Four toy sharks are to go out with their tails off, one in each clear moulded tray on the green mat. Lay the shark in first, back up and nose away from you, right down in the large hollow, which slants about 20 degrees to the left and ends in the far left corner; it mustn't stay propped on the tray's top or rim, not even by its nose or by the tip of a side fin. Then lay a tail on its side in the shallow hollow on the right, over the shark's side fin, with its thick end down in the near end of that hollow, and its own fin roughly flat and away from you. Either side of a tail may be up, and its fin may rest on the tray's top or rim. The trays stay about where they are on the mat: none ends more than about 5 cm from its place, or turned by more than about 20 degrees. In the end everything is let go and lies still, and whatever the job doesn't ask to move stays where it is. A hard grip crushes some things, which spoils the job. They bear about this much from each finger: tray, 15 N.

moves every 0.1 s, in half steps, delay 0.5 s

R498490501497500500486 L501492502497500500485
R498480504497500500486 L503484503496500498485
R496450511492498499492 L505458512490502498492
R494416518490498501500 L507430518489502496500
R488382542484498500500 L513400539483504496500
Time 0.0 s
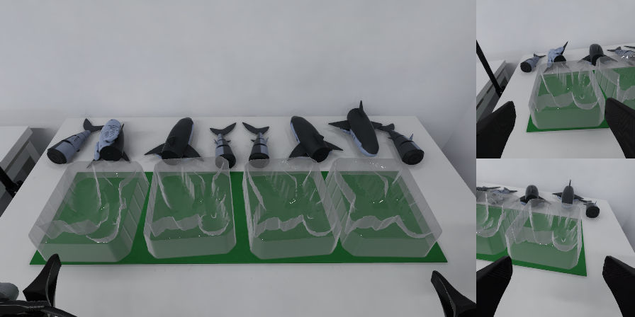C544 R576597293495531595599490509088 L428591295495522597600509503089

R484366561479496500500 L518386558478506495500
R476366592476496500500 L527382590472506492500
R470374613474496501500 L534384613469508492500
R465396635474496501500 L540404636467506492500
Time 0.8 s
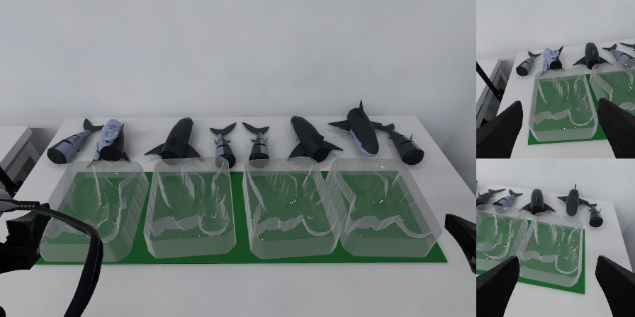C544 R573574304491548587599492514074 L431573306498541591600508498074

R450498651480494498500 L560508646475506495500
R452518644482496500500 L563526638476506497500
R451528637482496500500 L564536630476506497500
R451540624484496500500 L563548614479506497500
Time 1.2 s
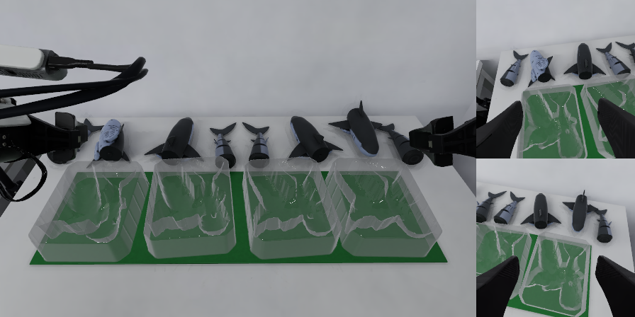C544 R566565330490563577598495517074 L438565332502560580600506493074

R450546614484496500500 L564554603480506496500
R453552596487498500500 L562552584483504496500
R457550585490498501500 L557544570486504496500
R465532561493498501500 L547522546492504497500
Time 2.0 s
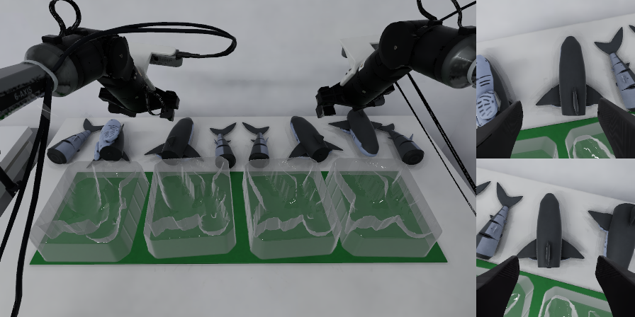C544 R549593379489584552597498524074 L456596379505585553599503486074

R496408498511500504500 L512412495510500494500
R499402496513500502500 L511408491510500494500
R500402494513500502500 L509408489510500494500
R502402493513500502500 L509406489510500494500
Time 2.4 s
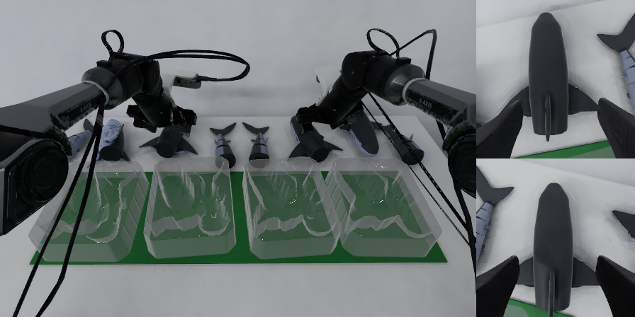C544 R545611387489589545597499525074 L461612386505589545599503484074

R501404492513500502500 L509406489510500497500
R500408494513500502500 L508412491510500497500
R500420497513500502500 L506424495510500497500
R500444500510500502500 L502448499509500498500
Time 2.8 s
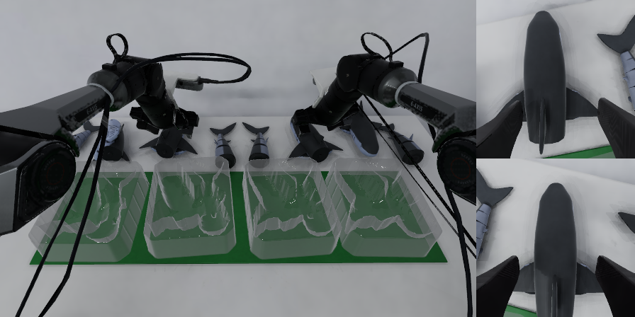C544 R544612388489589544597500525074 L462613386505589544599502484074

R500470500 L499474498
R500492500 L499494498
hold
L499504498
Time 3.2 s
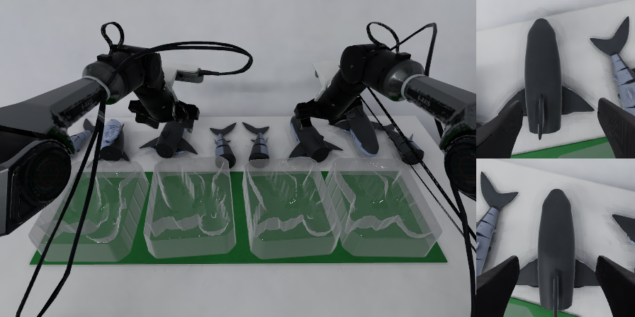C544 R544606387489588546597500524074 L463606385507589546599501483074

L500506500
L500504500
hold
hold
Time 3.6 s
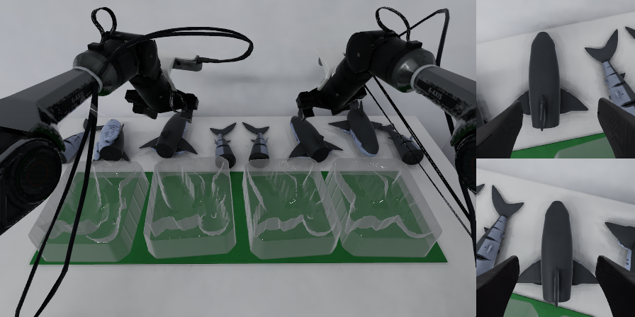C544 R544600387488587549597500524074 L463601386507587549599501484074

R500518500 L489506515
R500534500 L478510529502498499500
R498566501 L472548538
R497588505 L467590541
R498586507 L476598531
R498576507 L487592519
R498554507 L495560510
R498534507 L499532508
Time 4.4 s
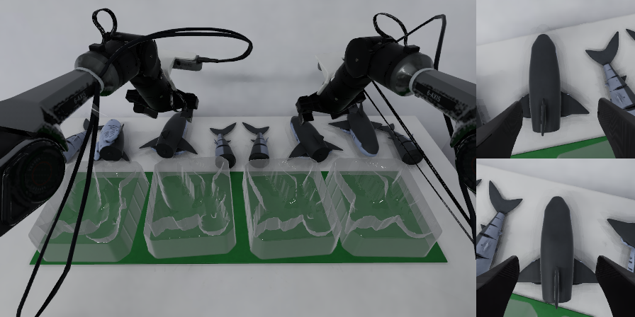C544 R544604387488587548597500524074 L462602387508587549599501484074

R498520504498500501494 L499512508504500499494
R497514503498500501494 L501506507503500500494
R498512501498500501491 L500504506503500500491
R498510501498500501494 L500502503500500500493
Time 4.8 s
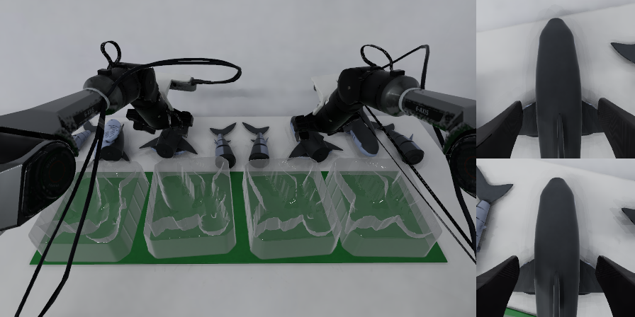C544 R544616387488587548597500524074 L458617391507588547599500485074

R498510501500500500491 L500502503500500500491
R498510501500500500494 L500502503500500500494
R498508501498500501477 L500500503500500500477
R498506501498500501479 L500500503500500500479
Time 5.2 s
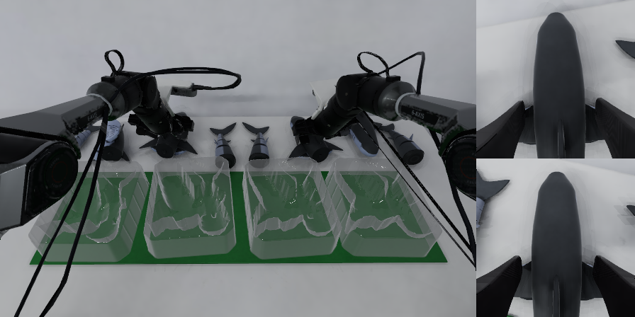C544 R544618387488587548597500524067 L458619391507587548599500485067

R498504501500500500489 L498504501500500500488
R501504502500500500489 L498504501500500500488
R501498502500500500489 L500498500500500500488
R500494500 L500492500
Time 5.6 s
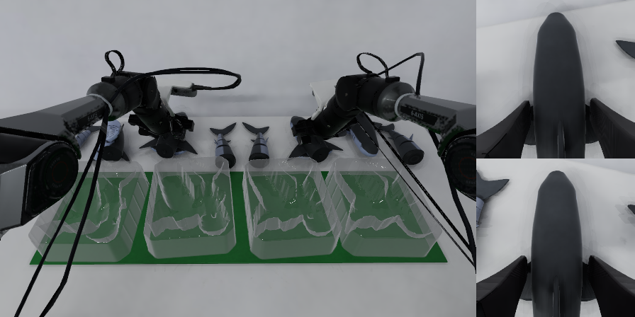C544 R544618387488587548597500524054 L458619391507587549599500485054

R500482500 L499474498
R502468499 L497454497
R499434493 L479422466500492500490
R498402491 L461390439503484497490
R482368463504496499490 L439372407507476496490
R467344436507492499490 L423370392507470496490
R447368398507488499490 L410388380506466498490
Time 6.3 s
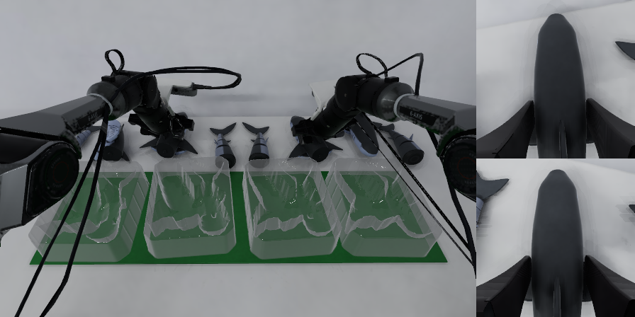C544 R544619387488587548597500524049 L458619391507588548599500485050

R429408368506486498490 L408406374505464496490
R425464354505486496490 L405432365503462497490
R425496357505486496490 L404450361500460497490
R434512377506488498490 L407492367499462498490
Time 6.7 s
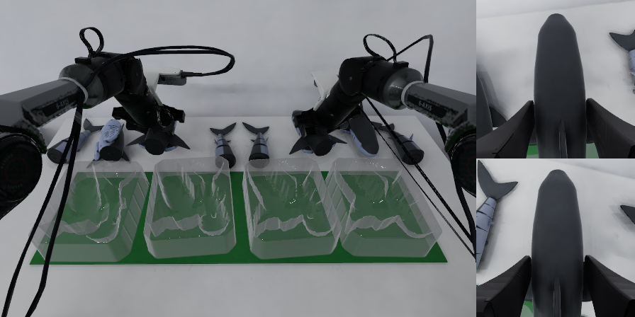C544 R543608384488588545597500525049 L453606380505588547600498493050

R443518396507490499490 L410530374499464498490
R456518421507492499490 L434568414498474501490
R465520438507492499490 L456588451498484501490
R477514461506494498490 L477576485500494503490
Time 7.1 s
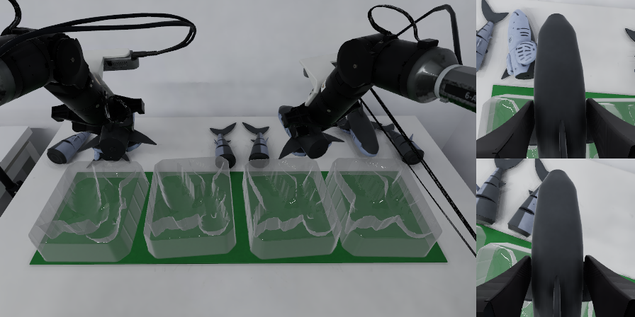C544 R531595362485588545594498534049 L439589359497587550599496514050

R486510478506496498490 L487558500
R495504494506498498490 L491534508
L492524509
R501500504 L492522507
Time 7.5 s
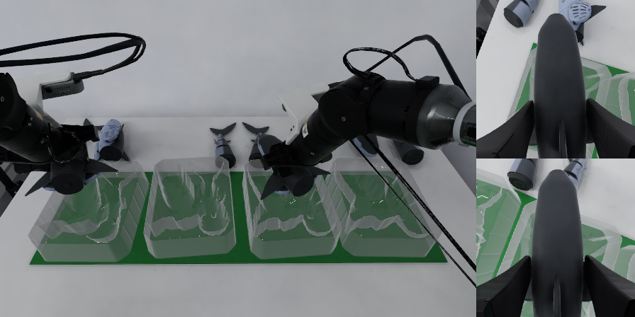C544 R521599343483588545592497539049 L427592338489587548594494532050

R502500506 L493522504
R502500506 L493522504
R501500504 L493522504
L494518502
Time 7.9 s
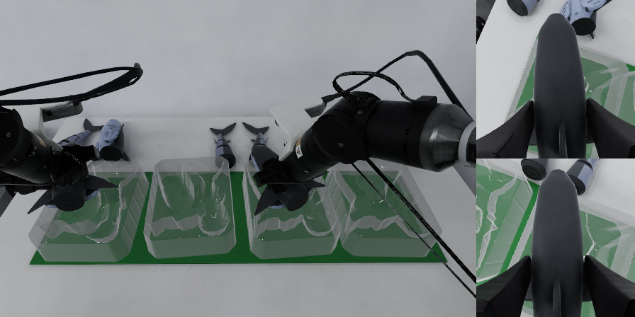C544 R519600338482587546591497541049 L425598337488586549594493534050

L496514501
L498506501
hold
hold
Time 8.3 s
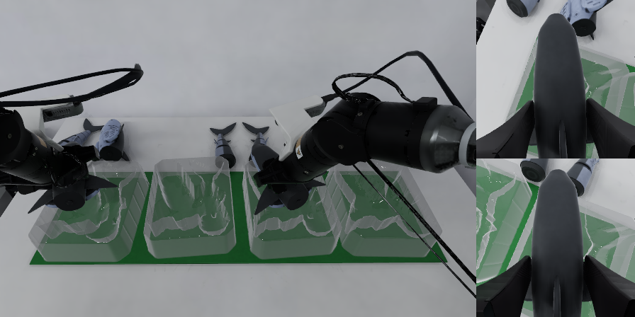C544 R519600339483586547591496541049 L425598337488586549594494534050

hold
hold
R499510498500500497490 L499508498502500496490
R499518496502502493490 L499516496502500493490
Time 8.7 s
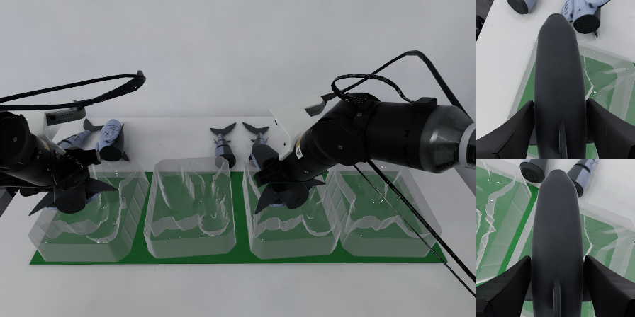C544 R519600339483586548591495541049 L425601337487587548594495534050

R499542496501502492490 L500540497502500490490
R502564499501502492490 L503558497502500490490
R500574500499500493490 L506566500502500493490
R501574502 L504564502
R501560502 L505552503
R501550502 L504542505
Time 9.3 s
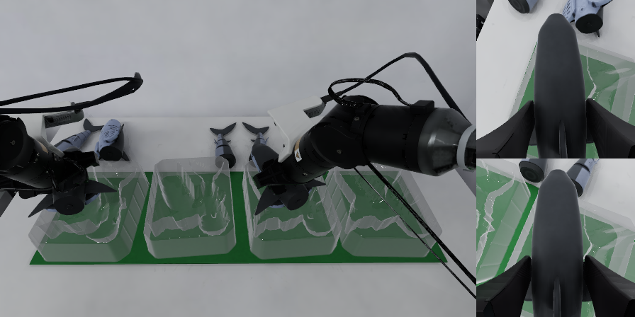C544 R519601339484586549591493541049 L424602337488587548594494534050

R501534502 L503528503
R503524500 L503518503
R504520499 L503508500
R507518496 L503506500
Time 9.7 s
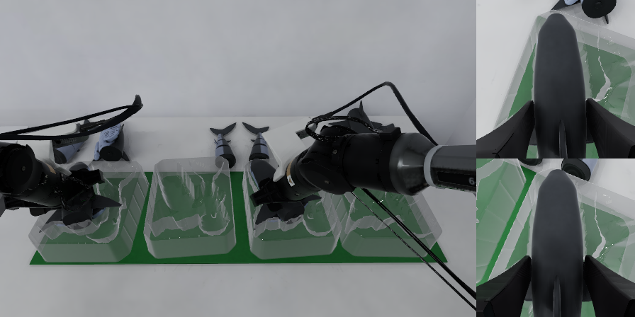C544 R519612338487586549591491541049 L424613336491587548594491534050

R507512496497502497514 L503504497500500497514
R507506499497502497509 L503504495499500498509
R509508498497502497505 L502506496499502498505
R507508496 L502508493
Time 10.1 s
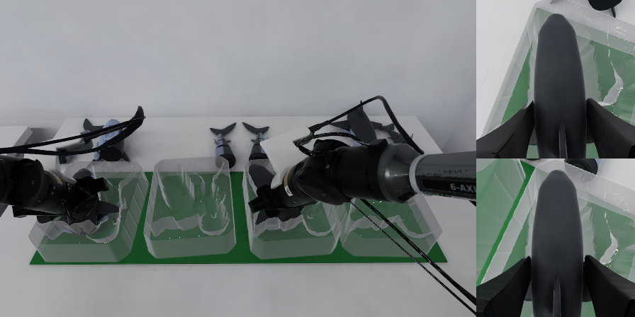C544 R518616339486585550591491541050 L424617337491587549593490534050

R507502496 L502504493
R507494496 L503498495
R507470496 L502490496
R506446498 L499484496
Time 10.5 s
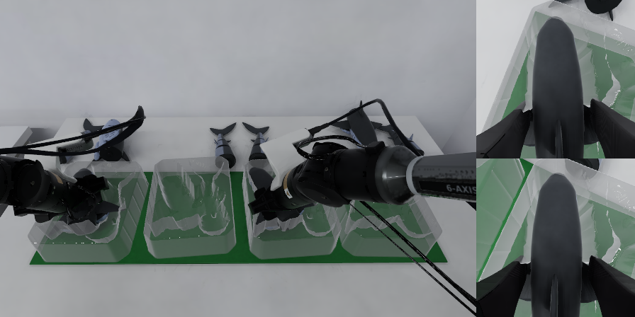C544 R518616339486585550591491541059 L424617338491586550594490534059

R514398507500502500516 L499468496
R522362513500504500516 L500454497
R563380549497512503508 L500426500500498500515
R599414581494520502500 L500408500500498500515
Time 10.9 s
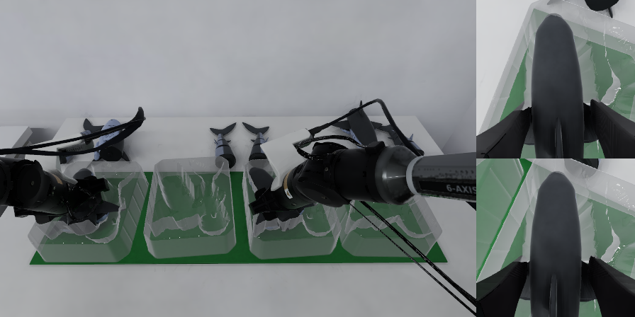C544 R518616339487586549591490541058 L424617337492586550594490533058

R625462603493526504500 L508404525497502515508
R632490611493526504500 L516410549493508529500
R629510614493526504500 L525436584490512550500
R626516616494524505500 L523464604486514567500
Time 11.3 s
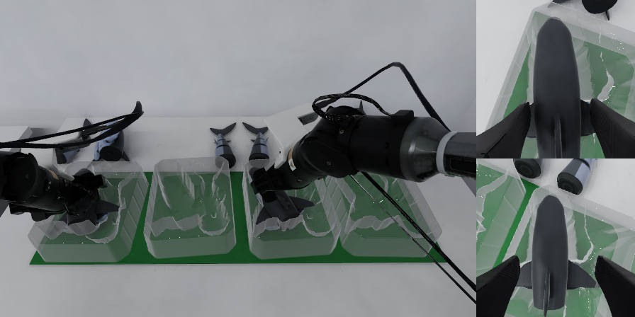C544 R520601341487586550591490540073 L424613337492587549594490533062

R623518616495524507500 L520490607486512570500
R623520616495526507500 L515498600489510567500
R620520613497526508500 L508500583493506559500
R621520610497526508500 L502496570493506553500
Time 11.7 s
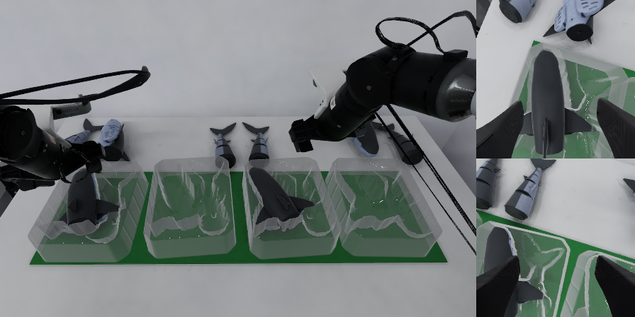C544 R539594358493587549596493526074 L426599343486586549595498531072

R599512591497520508500 L495492549497502545500
R581504573499516508500 L489490536498500538500
R551490544501510507500 L484482519501498528500
R528480526502506506500 L481476506503496521500
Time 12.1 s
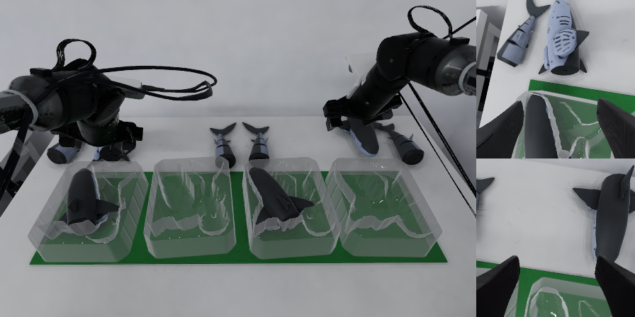C544 R560599378498589546599496512074 L432600362463581546593531520072

R509472511504502505500 L479466497503494516500
R501466504504500505500 L479458494505494515500
R498464501507500505500 L478456493503494513500
R497464500507500505500 L479456491503494513500
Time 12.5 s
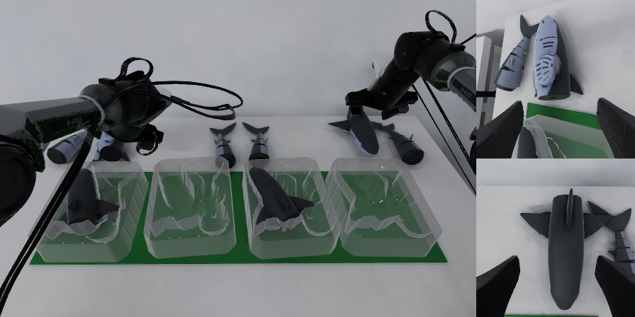C544 R577606393502590543600498499074 L436606372452575546587548513072

R499464498507500505500 L479456491503494513500
R498460501507500505500 L478458490503494513500
R500462503508500503500 L482462492503494510500
R501472502 L488470495504496507500
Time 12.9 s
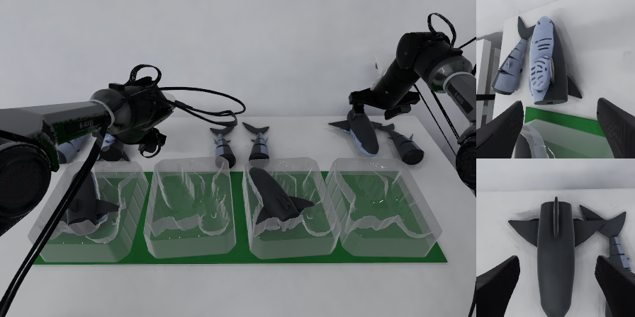C544 R579608396503591542600498497074 L436608373451574546586550512072

R500484500 L492480497
R500496500 L496490498
R500504503
R500504503
